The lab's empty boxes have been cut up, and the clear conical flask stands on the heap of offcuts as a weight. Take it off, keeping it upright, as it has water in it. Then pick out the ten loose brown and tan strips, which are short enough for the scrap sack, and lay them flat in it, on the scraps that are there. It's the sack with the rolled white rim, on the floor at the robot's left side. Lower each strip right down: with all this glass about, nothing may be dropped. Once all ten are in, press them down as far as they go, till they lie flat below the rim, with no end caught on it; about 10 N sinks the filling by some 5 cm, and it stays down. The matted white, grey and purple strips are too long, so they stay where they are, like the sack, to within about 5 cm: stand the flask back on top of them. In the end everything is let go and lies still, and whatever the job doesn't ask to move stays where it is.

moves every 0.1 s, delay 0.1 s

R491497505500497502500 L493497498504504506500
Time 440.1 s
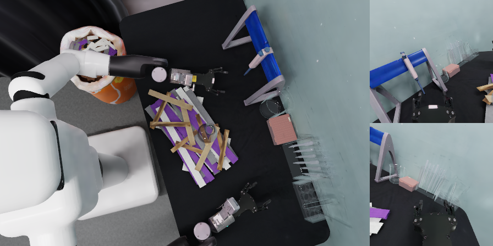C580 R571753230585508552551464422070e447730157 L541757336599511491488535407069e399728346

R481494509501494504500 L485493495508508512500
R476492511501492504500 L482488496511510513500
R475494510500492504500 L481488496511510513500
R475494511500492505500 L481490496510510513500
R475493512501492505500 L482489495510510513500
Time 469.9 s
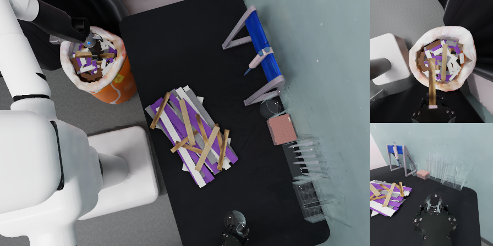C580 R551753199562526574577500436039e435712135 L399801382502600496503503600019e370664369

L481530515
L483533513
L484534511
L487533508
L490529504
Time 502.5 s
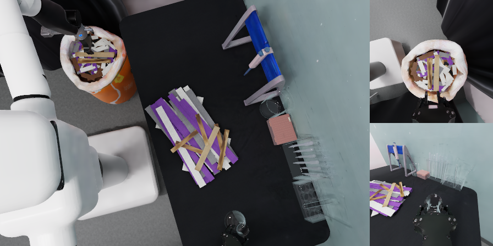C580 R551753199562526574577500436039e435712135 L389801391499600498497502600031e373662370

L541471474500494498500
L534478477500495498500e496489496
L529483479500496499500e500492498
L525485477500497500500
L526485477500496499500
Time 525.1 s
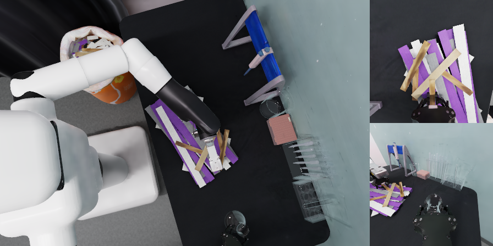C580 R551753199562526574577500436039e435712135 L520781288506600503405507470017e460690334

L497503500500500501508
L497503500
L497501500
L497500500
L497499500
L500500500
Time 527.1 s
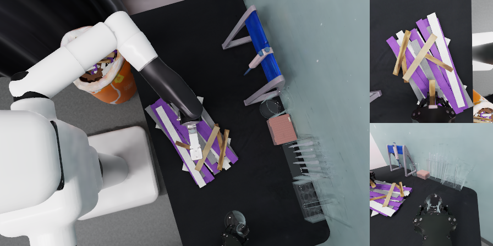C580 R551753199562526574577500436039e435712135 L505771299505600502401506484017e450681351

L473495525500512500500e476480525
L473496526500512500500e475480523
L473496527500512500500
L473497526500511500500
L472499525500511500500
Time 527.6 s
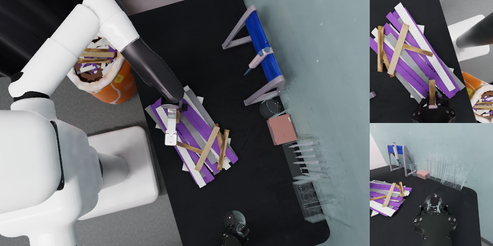C580 R551753199562526574577500436039e435712135 L491769311505600500400505506017e437673363

L472499525500512500500
L472499525500512500500
L472500525500511500500
L471501525500511500500
L471501525500511500500
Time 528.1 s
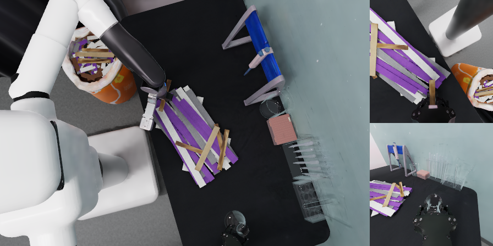C580 R551753199562526574577500436039e435712135 L476769323505600499404505528017e421669371

L472502524500511501500
L472502524500511501500e463496507
L472502524500511500500
L473502525500511500500
L472503524500511500500
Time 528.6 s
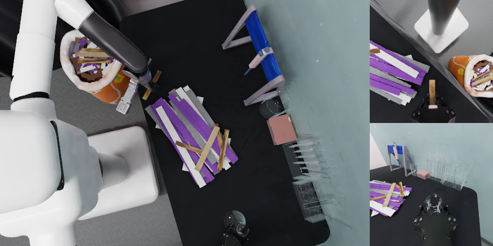C580 R551753199562526574577500436039e435712135 L462771335504600499412504548017e402668375

L472504524501511500500
L472505524500511500500
L472505524500511500500
L472505525500510500500
L472505524500510500500
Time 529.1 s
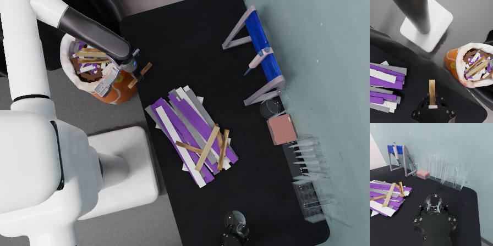C580 R551753199562526574577500436039e435712135 L448773347503600499425503566017e381670373

L472506524500510500500
L471507524500510501500
L471507525501511501500e474495489
L472507525501511500500e477493489
L469508525500511501500
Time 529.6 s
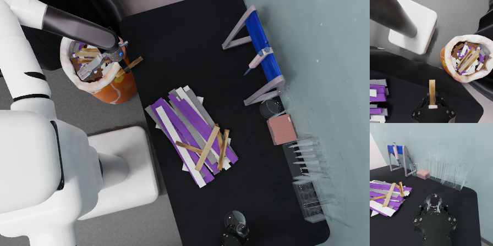C580 R551753199562526574577500436039e435712135 L434776358503600498441503581017e365671367

L469509525500510501500
L470509526501510501500
L470510524501510501500
L470511524501511501500e494485496
L469511524500511501500e499481499
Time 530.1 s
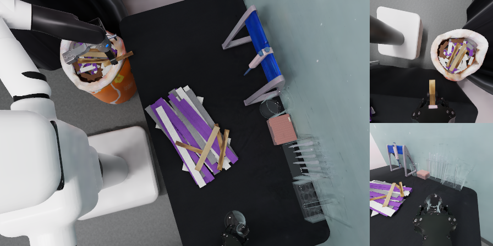C580 R551753199562526574577500436039e435712135 L421781369503600498459503591017e357669362

L468511525501511502500
L468512524501510502500
L470513524501511501500
L469514524501511501500
L469515523501511502500e513489507
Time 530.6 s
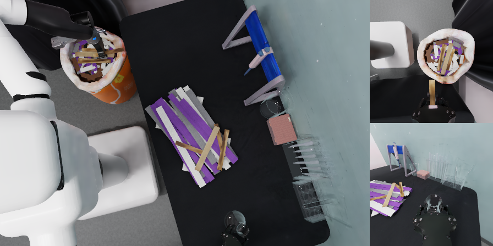C580 R551753199562526574577500436039e435712135 L407787381502600499480502598017e357663362

L471516522501511502500e516491509
L471516523501512502500
L470518522500509502500
L471520522500506501500
L473521521501505501500
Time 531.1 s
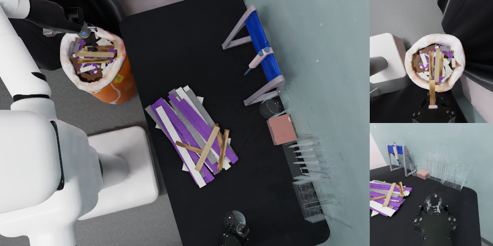C580 R551753199562526574577500436039e435712135 L394795391502600499498501600017e363662366

L474523520501503502500
L476525519
L477525519e536516515
L478528516e541522514
L478532513
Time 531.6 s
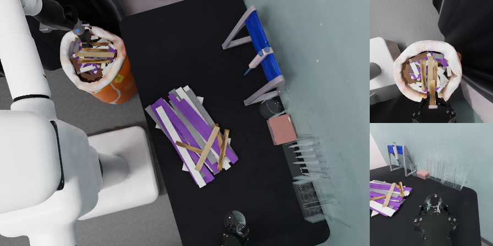C580 R551753199562526574577500436039e435712135 L384807401502600500500500600017e376668371

L478533510500502503500
L483531507
L489528504
L493524501
L494519501
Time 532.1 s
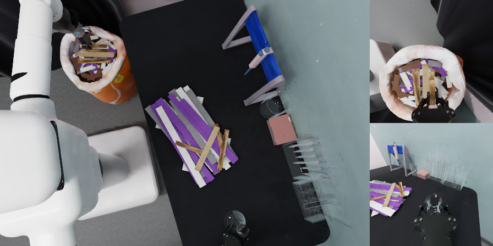C580 R551753199562526574577500436039e435712135 L378822405501600500501500600017e390684373

L495515501e497518495
L497512501e494515495
L497508501
L497506500
L500507500
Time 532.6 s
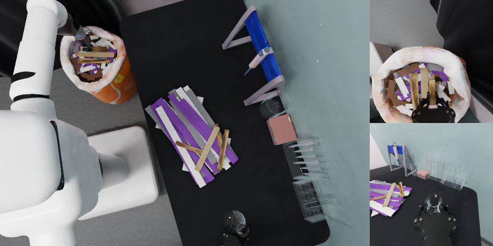C580 R551753199562526574577500436039e435712135 L376828405500600500502500600017e391692371

L501508500
L501508500
L500507500
L500504500
hold
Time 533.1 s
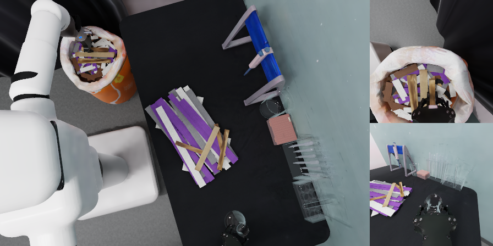C580 R551753199562526574577500436039e435712135 L376831405500600500502500600017e391696370

hold
hold
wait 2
L500500500500500499514
L500500500500500500508
hold
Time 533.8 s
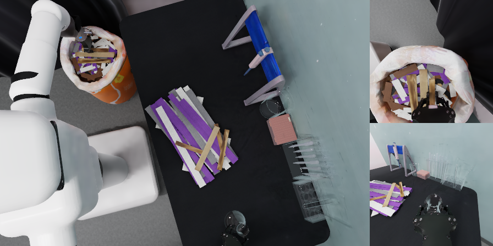C580 R551753199562526574577500436039e435712135 L376831405500600500502500600023e391696370

hold
hold
hold
L505476499
L508452498
L519440498
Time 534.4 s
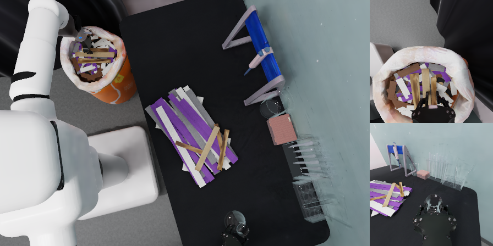C580 R551753199562526574577500436039e435712135 L377826404498600499503501600025e389690371

L529444492500498497500
L543451484500495496507
L545455481501491497507
L547462476500490497505
L545467474500491497500
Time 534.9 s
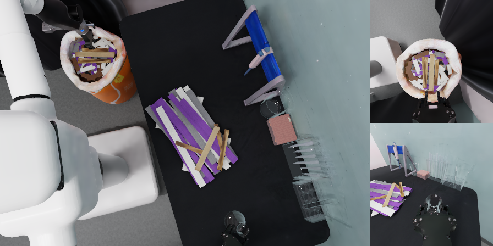C580 R551753199562526574577500436039e435712135 L390801398498600500495500600031e374664371

L539475475500492497500
L533480478500493498500
L529483480500494499500
L530484479500494499500e499495499
L529485478500494499500e501496500
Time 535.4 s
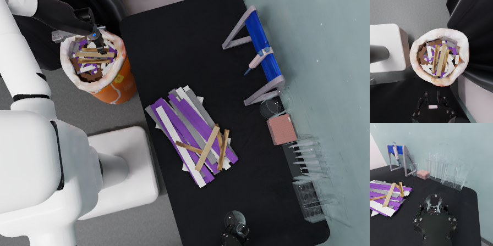C580 R551753199562526574577500436039e435712135 L407790386501600500481500598031e368659368

L527486477500494499500
L526488476500494499500
L528488477500494499500
L529488476500495499500
L530489475500495499500
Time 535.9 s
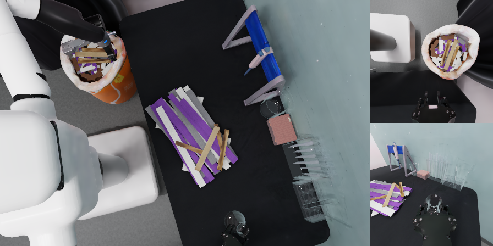C580 R551753199562526574577500436039e435712135 L420784375501600501469500595031e368659368

L530490474500494499500
L530490475500495499500
L530490475500495499500
L530491474500494499500
L529492474500495499500
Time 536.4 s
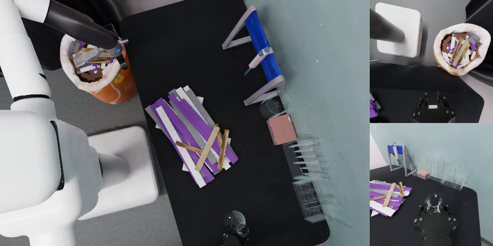C580 R551753199562526574577500436039e435712135 L434779363501600502458499591031e373664370

L529492474500495499500
L529493473500494499500
L529493473500495499500
L529493473500495499500
L529493473500495499500
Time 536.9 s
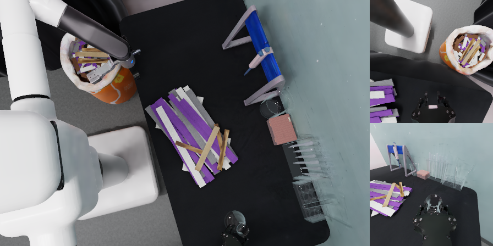C580 R551753199562526574577500436039e435712135 L447776351501600503448499585031e383670373

L529494472499495499500
L529495472499494499500
L529495473500494499500
L528495473500495499500
L528495473500495499500
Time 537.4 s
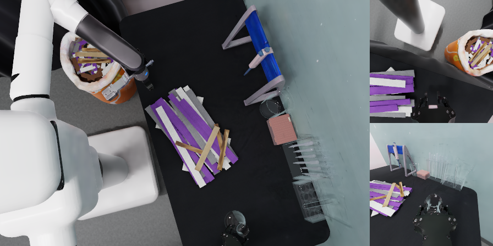C580 R551753199562526574577500436039e435712135 L461773338502600503439499579031e398678374

L528496473500494500500
L528496472500494500500
L528496472500494499500
L528497472500494499500
L527497472500494500500
